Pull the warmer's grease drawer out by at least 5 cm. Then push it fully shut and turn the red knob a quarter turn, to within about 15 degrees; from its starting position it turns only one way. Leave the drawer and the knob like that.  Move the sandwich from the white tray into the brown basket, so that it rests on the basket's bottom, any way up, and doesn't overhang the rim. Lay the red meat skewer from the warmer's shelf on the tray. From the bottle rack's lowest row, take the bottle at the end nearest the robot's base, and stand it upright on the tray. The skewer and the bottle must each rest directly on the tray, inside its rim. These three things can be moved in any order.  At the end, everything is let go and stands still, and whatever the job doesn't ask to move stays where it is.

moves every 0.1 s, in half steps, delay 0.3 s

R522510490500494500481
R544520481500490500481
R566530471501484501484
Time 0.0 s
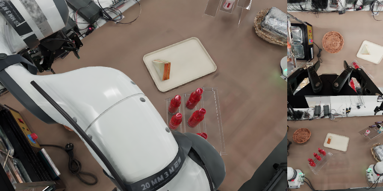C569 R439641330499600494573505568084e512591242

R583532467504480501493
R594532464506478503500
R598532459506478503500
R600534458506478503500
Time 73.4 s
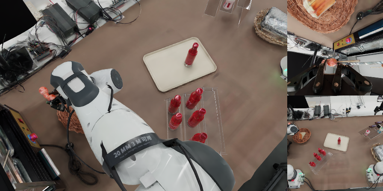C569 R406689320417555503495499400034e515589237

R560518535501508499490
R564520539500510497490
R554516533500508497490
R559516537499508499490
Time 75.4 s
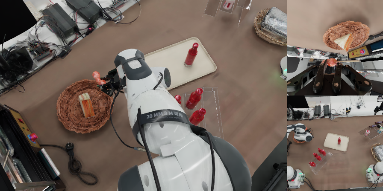C569 R452704347422558522471498404034e519590244

R550530555500508494490
R555532558500508494490
R563534562500510494490
R552530555500508494490
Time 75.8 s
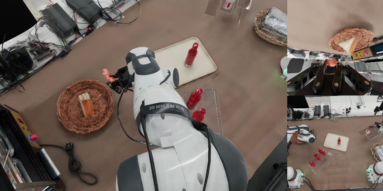C569 R462707352423558526466498406034e518591247

R557534559500510494490
R563536562500510494490
R552532555500508494490
R560534559500508494490
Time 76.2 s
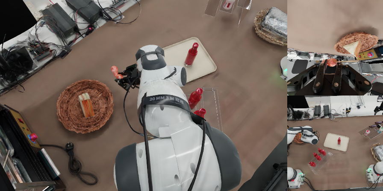C569 R471711358425559530462498408034e517593251

R563536562500510494490
R554532557498508496490
R558536558497508495490
R564538560497510495490
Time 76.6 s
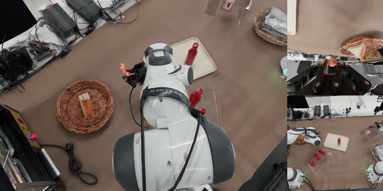C569 R480714364427560534457498410034e516595256

R555536555498508493490
R560538559497508495490
R564540560497510495490
R555534555498508496490
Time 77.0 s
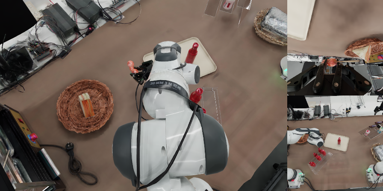C569 R489717370429560537452498412034e515598261

R561538558498508496490
R564540560497510495490
R555536555497508495490
R560538556497508495490
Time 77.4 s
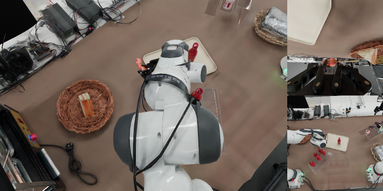C569 R498721376432561541448498415034e514601266

R564540560497508495490
R554536554497508495490
R560540556496510496490
R564542560496510496490
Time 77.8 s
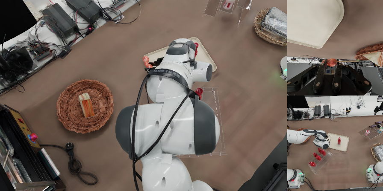C569 R507724381435561544444499417034e514605271

R554538554496508496490
R557546556494510497490
R558554558494510497490
R547552550494508497490
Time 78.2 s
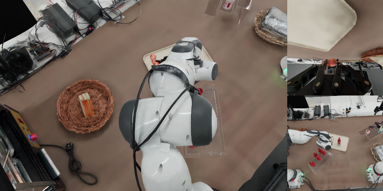C569 R517728387438562548440501420034e515610277

R536566543493506499490
R523572537493506499490
R515574535493504499490
R509564529494504500490
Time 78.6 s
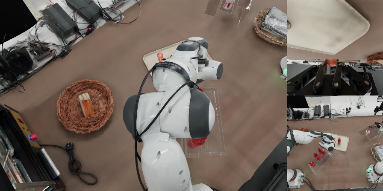C569 R527733393441563550436502423034e517616283

R504558525
R500550521
R498544520
R498538517
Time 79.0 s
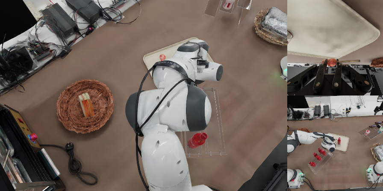C569 R529740395442564551435500424034e517621287

R497536516
R497534516
R495534514
R496534513
